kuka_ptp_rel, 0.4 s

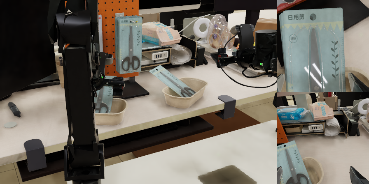R joints 19 21 8 6 18 7, 265 -269 170, 99 3 -13, 1 -100 -10, 88. L joints -22 89 46 -1 7 7, 367 127 71, 59 -39 -70, -55 -84 1, 89. Camera -582 487 517, 81 -42 -40, -46 -89 0

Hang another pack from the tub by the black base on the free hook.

R: GRIP(89.4)
L: PTP_REL {A1 0.05, A2 -0.09, A3 -0.03, A4 -0.07, A5 0.08, A6 -0.01}
L: GRIP(87.4)
